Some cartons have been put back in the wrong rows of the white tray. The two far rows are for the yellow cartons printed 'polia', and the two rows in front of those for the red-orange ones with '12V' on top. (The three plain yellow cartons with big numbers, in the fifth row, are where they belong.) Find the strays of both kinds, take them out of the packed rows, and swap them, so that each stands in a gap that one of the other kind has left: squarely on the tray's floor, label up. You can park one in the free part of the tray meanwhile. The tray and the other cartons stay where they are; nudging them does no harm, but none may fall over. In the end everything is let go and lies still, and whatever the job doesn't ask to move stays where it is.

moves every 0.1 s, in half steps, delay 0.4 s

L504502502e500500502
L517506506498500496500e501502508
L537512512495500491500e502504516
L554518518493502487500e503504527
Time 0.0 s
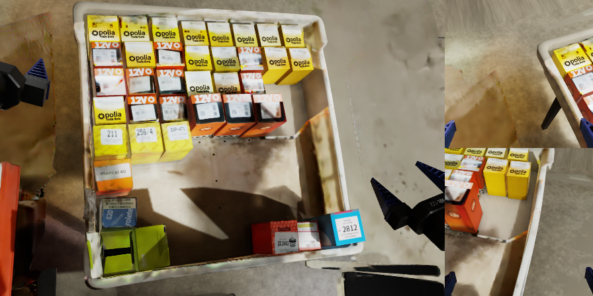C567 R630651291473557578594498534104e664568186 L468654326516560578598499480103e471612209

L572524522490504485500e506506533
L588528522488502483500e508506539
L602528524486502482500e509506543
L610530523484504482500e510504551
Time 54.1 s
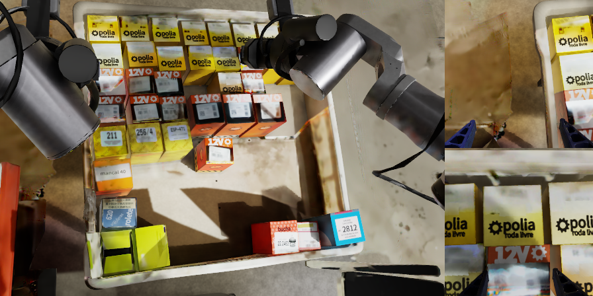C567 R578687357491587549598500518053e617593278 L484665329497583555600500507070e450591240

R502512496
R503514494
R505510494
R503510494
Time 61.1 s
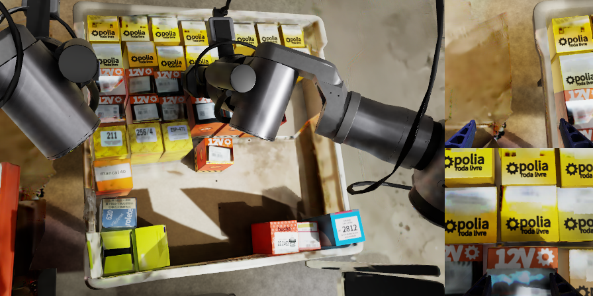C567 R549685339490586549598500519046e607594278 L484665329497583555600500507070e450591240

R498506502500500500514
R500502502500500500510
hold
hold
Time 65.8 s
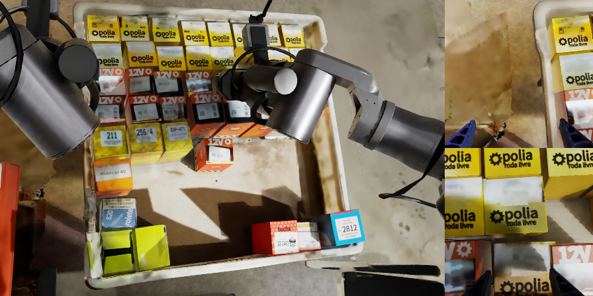C567 R566687340492587550599500516048e620595275 L484665329497583555600500507070e450591240

R500510496
R503512494
R503512492
R500500500500500500500
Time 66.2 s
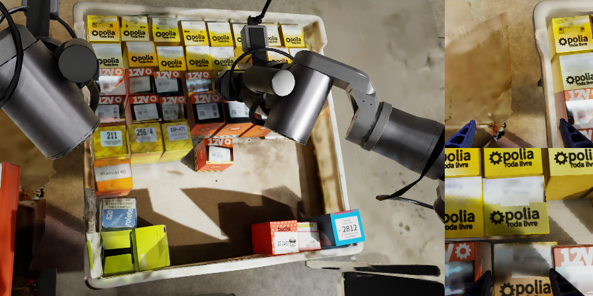C567 R566688341492586550599500516048e619596275 L484665329497583555600500507070e450591240

hold
hold
hold
R500500496
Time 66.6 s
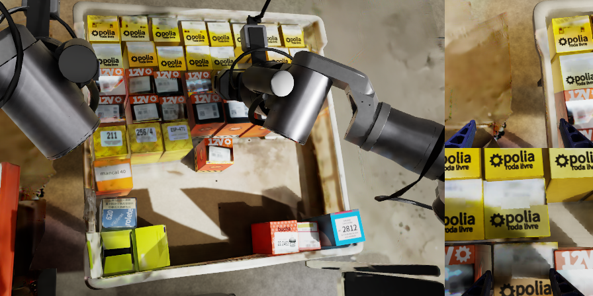C567 R565688341492586551599500516048e619596275 L484665329497583555600500507070e450591240

R501498494496500500500
R504498496496500500507
R508498501500500500507
R508500503500500500505
R508500501
R506500501
R506500501
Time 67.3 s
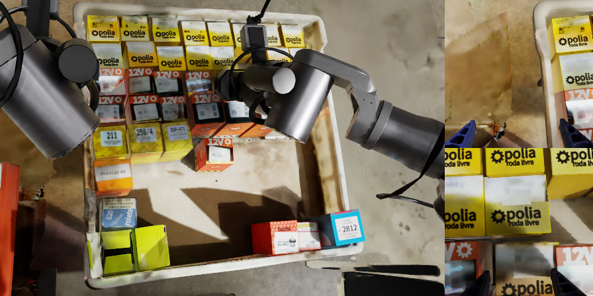C567 R565688340492587549599500516052e619596275 L484665329497583555600500507070e450591240

R506502501
R506502501
R504500500
hold
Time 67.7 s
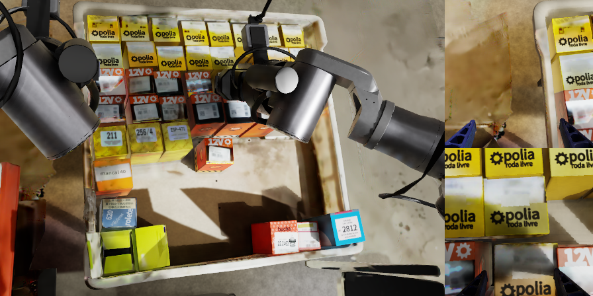C567 R566688341491587549599501516055e619595275 L484665329497583555600500507070e450591240

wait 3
R502502500
R502504498
R502510498
R502518496
R503522494
R505526491
R507522489498500498484
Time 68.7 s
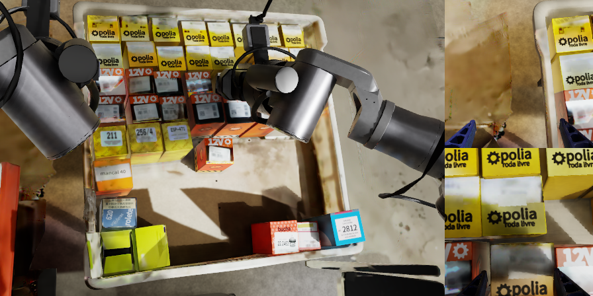C567 R566688341491587549599501516055e619596275 L484665329497583555600500507070e450591240

R510518487498502498484
R508516485496502500490
R508514485496500500493
R506508487496500500494
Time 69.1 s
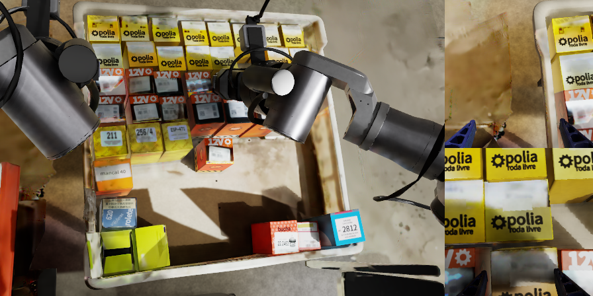C567 R565690342491586551599500517049e618596275 L484665329497583555600500507070e450591240

R506500487496500498494
R505472489496500498494
R503446494500500500504
R491428505
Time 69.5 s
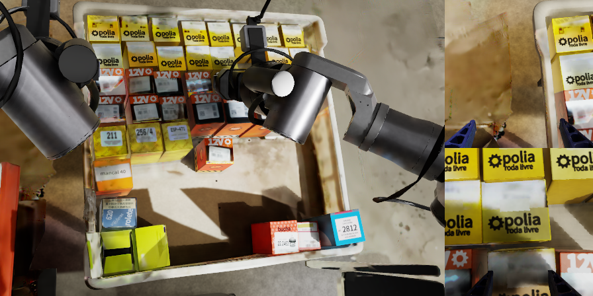C567 R566690342491586550599501516044e619596275 L484665329497583555600500507070e450591240

R485424506
R485422506
R487424505
R487424505
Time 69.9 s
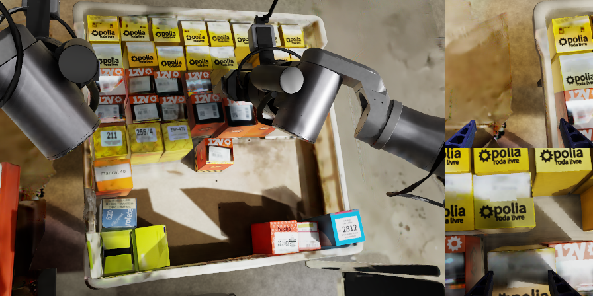C567 R568682339493587549599499515044e623593276 L484665329497583555600500507070e450591240

R487424505
R489446509
R492470513
R495488507
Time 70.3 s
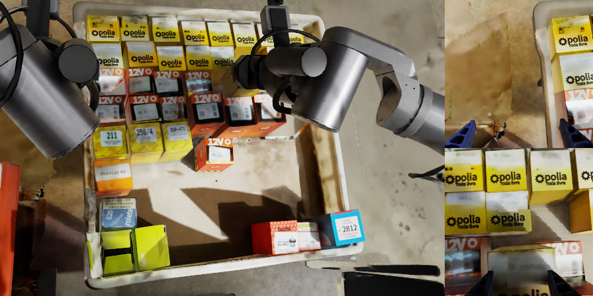C567 R568668339493587549599499515044e628589279 L484665329497583555600500507070e450591240

R491490505
R492494503
R492494503
R492492503
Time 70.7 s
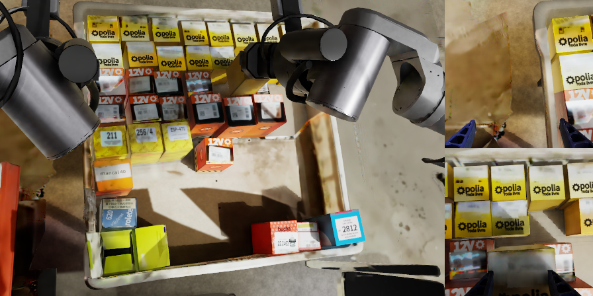C567 R568662340493587549599500515044e629586281 L484665329497583555600500507070e450591240

R492492503
R493494505
R496498504
hold
hold
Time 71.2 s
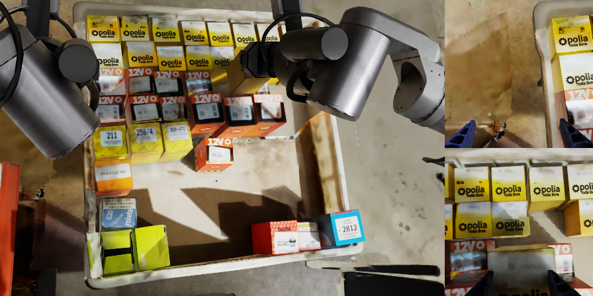C567 R568661340492587549599500516044e629586281 L484665329497583555600500507070e450591240

hold
R510508519e498502500
R539526561498498500500e498506498
R573540587e499510494
R573536571e501508494
R537520528e502504496
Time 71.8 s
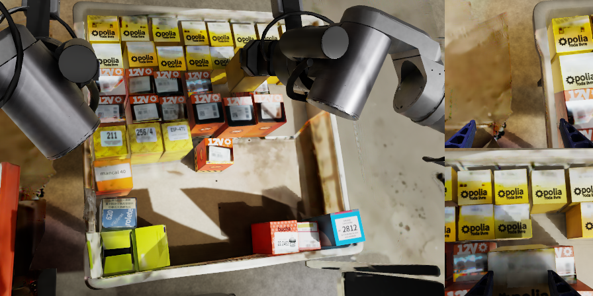C567 R567661342491586550599500517044e629586281 L484665329497583555600500507070e450591240

R506508503
R498504496
R500504496
R500502496
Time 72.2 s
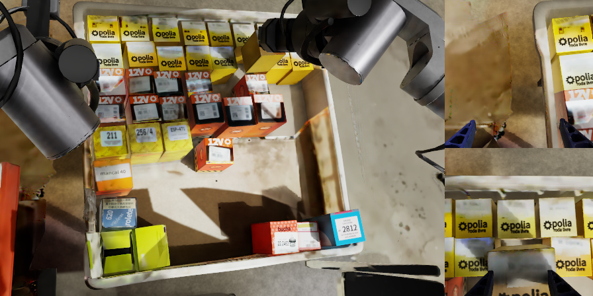C567 R579667356492587549599500517044e629587280 L484665329497583555600500507070e450591240

hold
hold
hold
hold
hold
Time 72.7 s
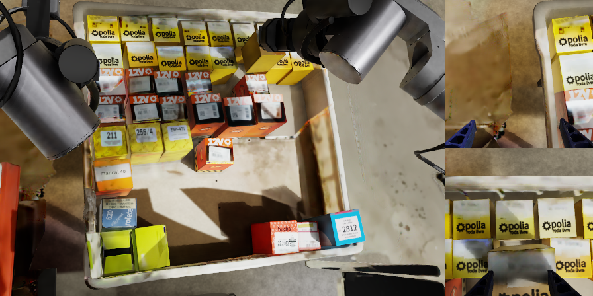C567 R578667356491587549599500517044e628587280 L484665329497583555600500507070e450591240

hold
R497500506502502500500
R493498509502504500500
R493510507
R495520506
R502528502
R500532498
R500532498
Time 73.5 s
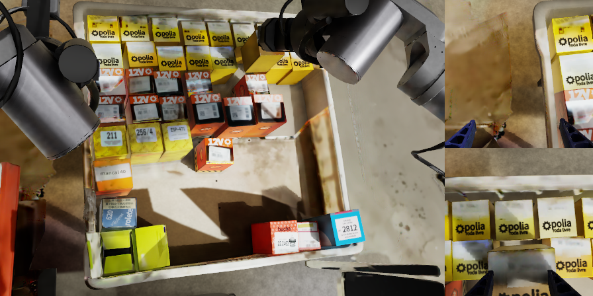C567 R578668356492587549599501515044e627587280 L484665329497583555600500507070e450591240

R500532498
R500528500
R500526500
R500528500
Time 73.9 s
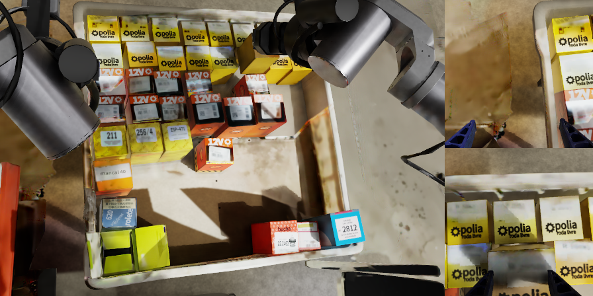C567 R578674357492586550599501515044e625589280 L484665329497583555600500507070e450591240

R500532498
R500532498
R500530500
R502530500
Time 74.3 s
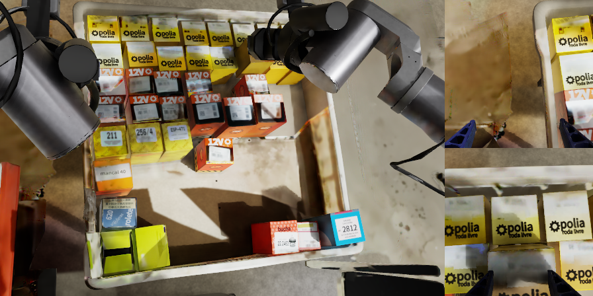C567 R578679357492586550599501515044e622591279 L484665329497583555600500507070e450591240

R502528500
R502526498
R500524498
R498516498500500500514
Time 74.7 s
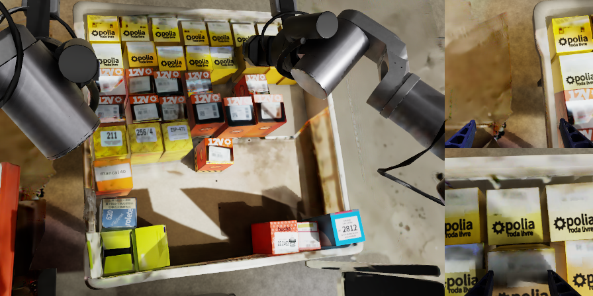C567 R578684357492586550599501515044e619593278 L484665329497583555600500507070e450591240

R500506500500500500510
R500502500500500498505
hold
R498492500
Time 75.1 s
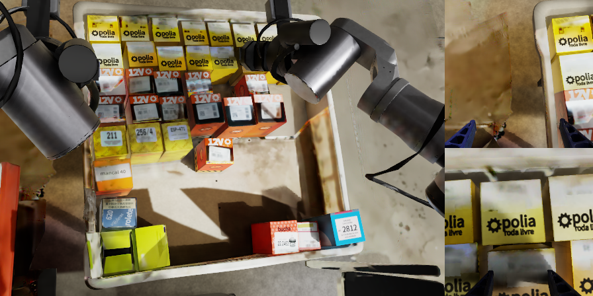C567 R578689357492586550599501515046e616594278 L484665329497583555600500507070e450591240

R500486498
R500474500
R498468500
R491444473500498500516
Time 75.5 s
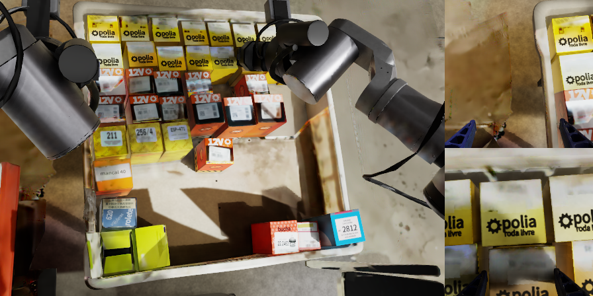C567 R578689357493586550599500514054e616594278 L484665329497583555600500507070e450591240

R482422448500498502516
R471416436500498502509
R469418434
R480452462
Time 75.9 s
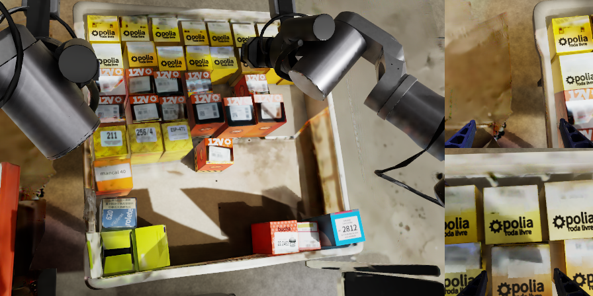C567 R578683356493587550599499514058e620592278 L484665329497583555600500507070e450591240

R491486489
R504502498
hold
hold
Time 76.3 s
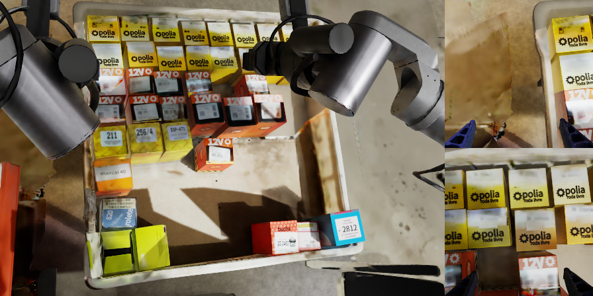C567 R573666343492587550599501515070e630590277 L484665329497583555600500507070e450591240

R497506494e498502500
R489514475e494504497
R478528449498500496500e490508497
R468538426497500494500e482512496
R462542411e480514496
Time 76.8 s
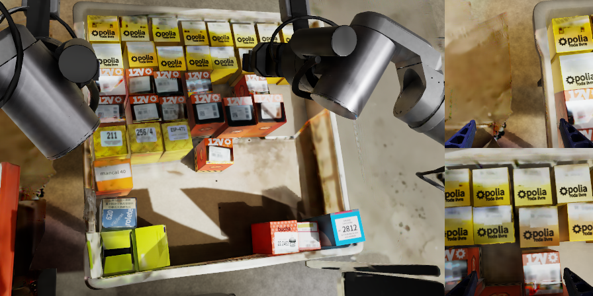C567 R573666343493586550599500514070e631590276 L484665329497583555600500507070e450591240

R463540403500500498500e483514494
R466540395e481516494
R468534394500500500500e481514492
R475528403e483512494
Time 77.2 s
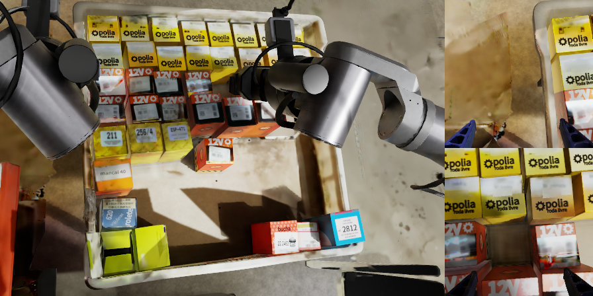C567 R568673330495587549599498512070e628592276 L484665329497583555600500507070e450591240

R479522415500498502500e487510494
R485516436502498504500e493508495
R492508461e496504498
R498504482e496502500
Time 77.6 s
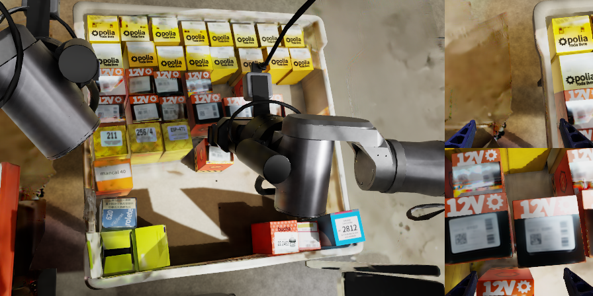C567 R562680309497587549599498510070e625595274 L484665329497583555600500507070e450591240

R498500496
hold
hold
hold
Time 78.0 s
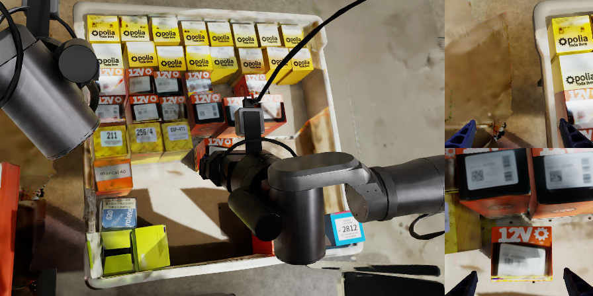C567 R560682300495587550599500511070e624596274 L484665329497583555600500507070e450591240

R499504512500502500500
R501508522500504500500
R502506520
R501512512
R499522512
R501516508
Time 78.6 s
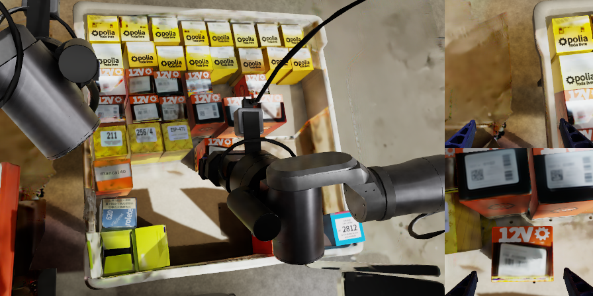C567 R560683302495587550600500509070e623596274 L484665329497583555600500507070e450591240

R502518500
R500526498
R502532496
R502526498
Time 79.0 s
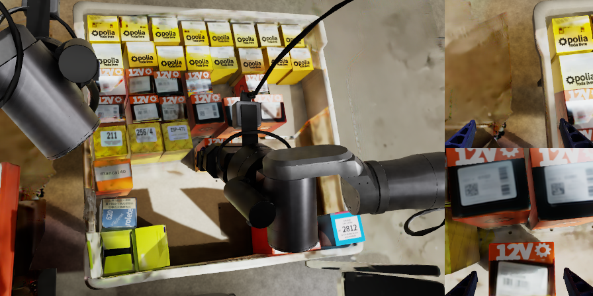C567 R560686305496586550600500509070e622597273 L484665329497583555600500507070e450591240

R502514498498500500474
R502506498500500500474
R502502498500500500486
R502502498500500500493
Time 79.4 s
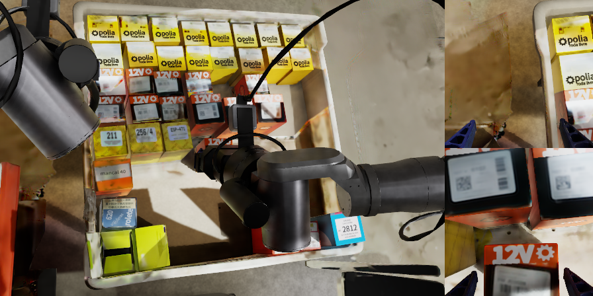C567 R560690304495586550600500509070e621598273 L484665329497583555600500507070e450591240

R502494498500500500495
R502488498498500500495
R500462500500500500495
R497436506502500500505
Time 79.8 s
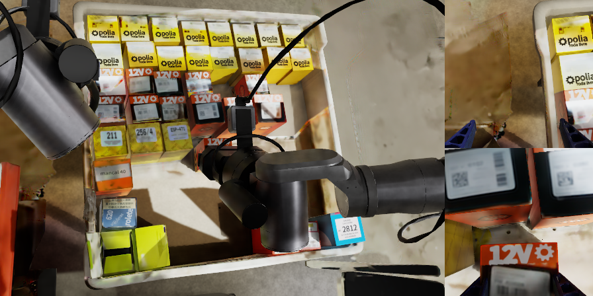C567 R560691304495586550600500509050e621598272 L484665329497583555600500507070e450591240

R493428505
R493428505
R495430506
R495430506
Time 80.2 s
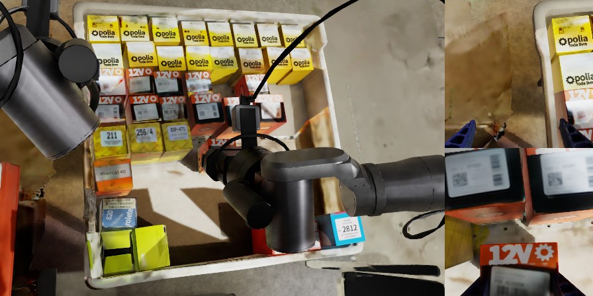C567 R561685303496587549600499509049e623596274 L484665329497583555600500507070e450591240

R495428506
R495428506
R497452510
R496474514
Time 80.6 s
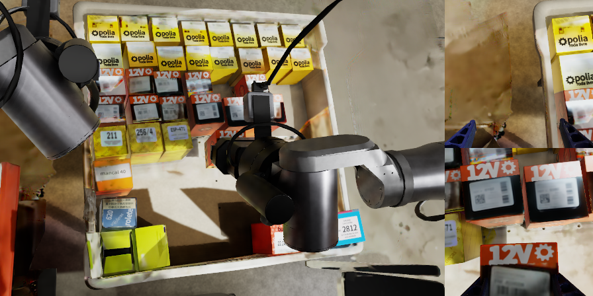C567 R561671303496587549600499509049e625591278 L484665329497583555600500507070e450591240

R499490508
R499494506
R500496504
R500496504
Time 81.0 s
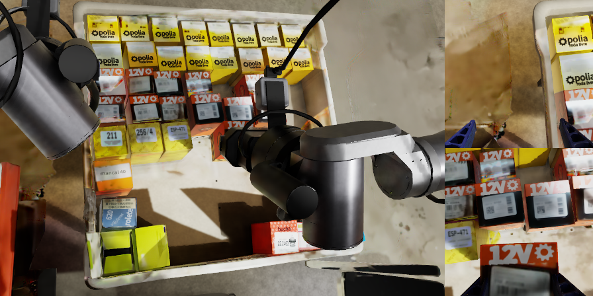C567 R560662304496587549600500509049e626588280 L484665329497583555600500507070e450591240

R500496504
R500496504
hold
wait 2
R499500510e500500500
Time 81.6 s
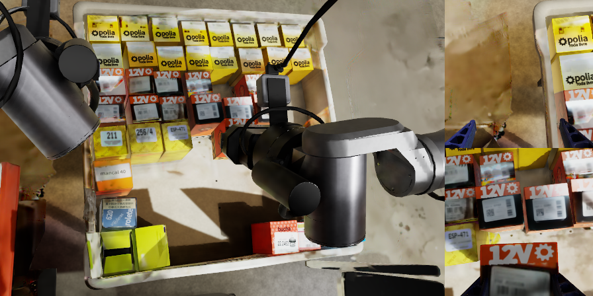C567 R561661305495587549600500509049e626587281 L484665329497583555600500507070e450591240

R498502534500498500500e500500500
R499506566498496498500e502500500
R506508591498496498500e502500500
R510504604500496500500e504498500
R518502607500498502500e504498500
R525500599500500502500e504500498
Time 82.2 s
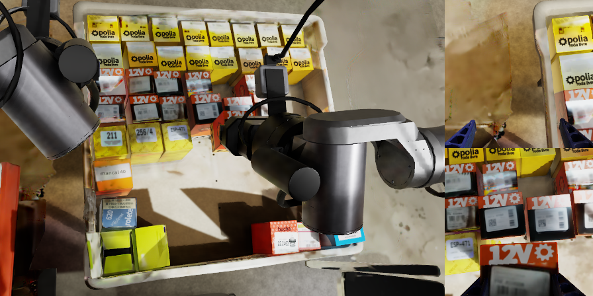C567 R560661312495587549599499512049e626587281 L484665329497583555600500507070e450591240

R525500579500500502500e504500498
R517502548e504500498
R508504517e502500498
hold
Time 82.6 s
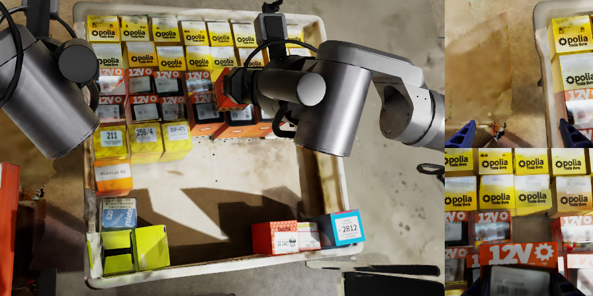C567 R563661334493587549599499517049e627586281 L484665329497583555600500507070e450591240

R498504498
R498502498
R498502498
hold
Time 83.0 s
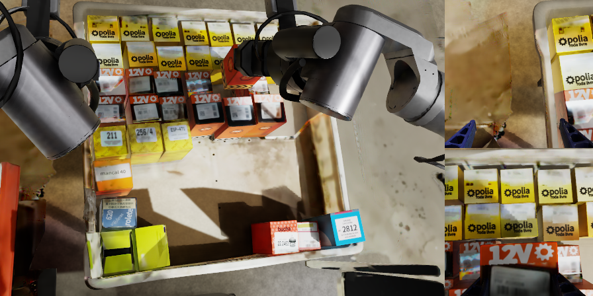C567 R565661340492587549599500516049e627586281 L484665329497583555600500507070e450591240

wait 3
R504508500500502500500
R506514501500504500500
R506520501
R502526500
R502528500
R502530500
R502528502
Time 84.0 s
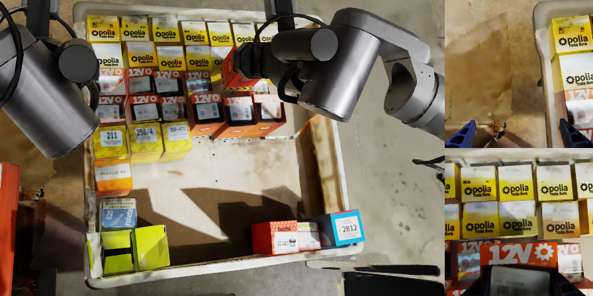C567 R565663340493587549599500515049e627587280 L484665329497583555600500507070e450591240

R502526500
R502526500
R502528500
R502528500
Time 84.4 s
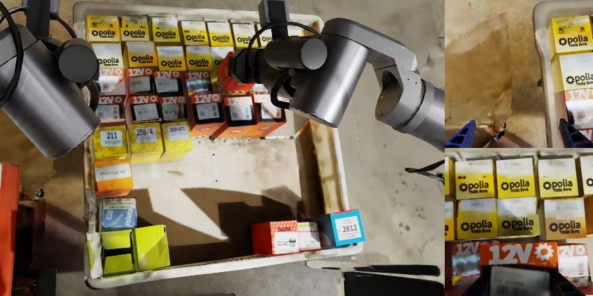C567 R565669340493587549599500515049e625589279 L484665329497583555600500507070e450591240

R502528500
R502528500
R502526500
R502526500
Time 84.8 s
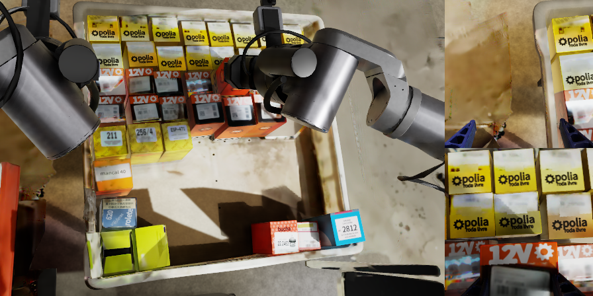C567 R565675340493587549599500514049e624592278 L484665329497583555600500507070e450591240

R502526502
R502528500
R502528500
R502530500
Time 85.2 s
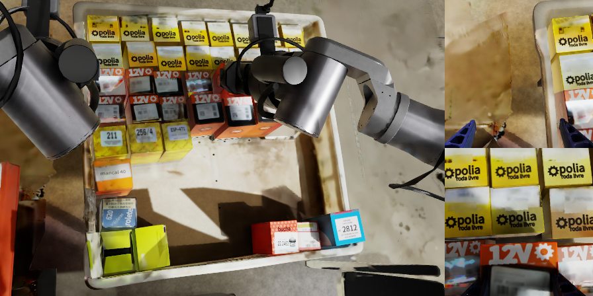C567 R565680340492587549599500514049e622594277 L484665329497583555600500507070e450591240

R504526500
R504522500
R502522500
R500516500
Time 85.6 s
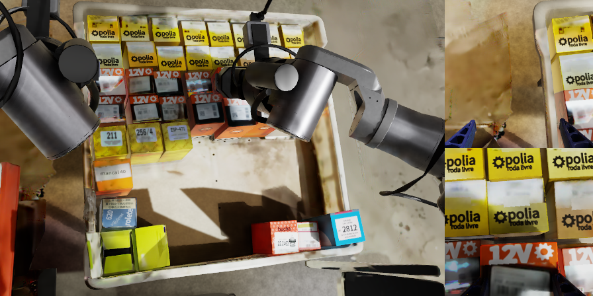C567 R565686340492587549599500514049e619595276 L484665329497583555600500507070e450591240

R502506500502500500514
R502500502502500500511
R502500500500500500506
hold
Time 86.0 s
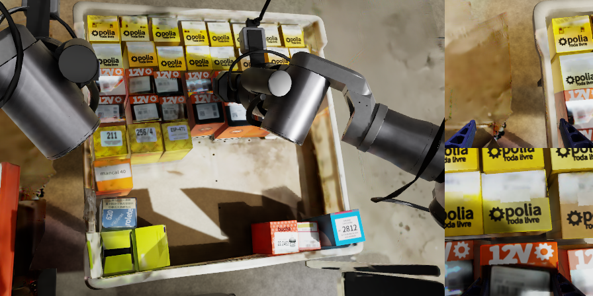C567 R565691340493587549599500514049e618597275 L484665329497583555600500507070e450591240

R502492500
R502484500
R500472502
R500464502
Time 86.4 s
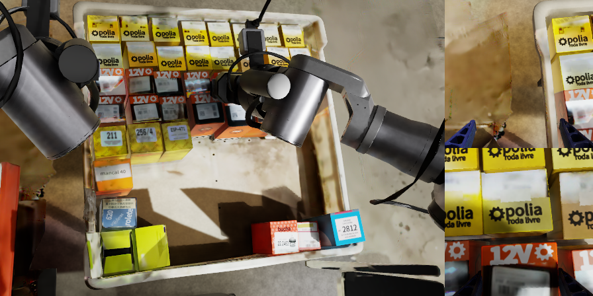C567 R565691340492586550599500515060e618597274 L484665329497583555600500507070e450591240

R506466503500500500511
R514472502500500500511
R512484501502500500505
R502494500
